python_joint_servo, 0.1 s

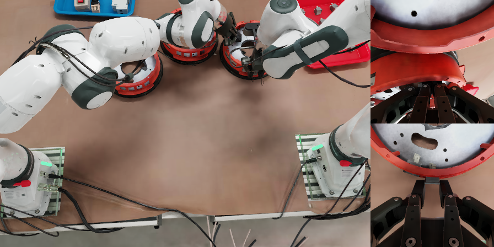R joints 41 -4 -2 -159 -2 154 41, 297 -283 66, 0 0 -100, 0 -100 0, 24. L joints -62 64 8 -62 -41 155 -107, 470 -240 50, 13 -55 -83, 96 -13 24, 0. Camera -249 8 1085, 34 -2 -94, -7 -100 0
right.servo_j([0.711, -0.067, -0.040, -2.772, -0.037, 2.694, 0.718])
right.gripper.move(0.024)
left.servo_j([-1.082, 1.111, 0.133, -1.089, -0.714, 2.713, -1.861])
left.gripper.move(0.000)

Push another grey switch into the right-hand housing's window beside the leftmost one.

right.servo_j([0.704, -0.055, -0.043, -2.758, -0.039, 2.695, 0.710])
right.gripper.move(0.000)
left.servo_j([-1.082, 1.117, 0.134, -1.119, -0.710, 2.695, -1.857])
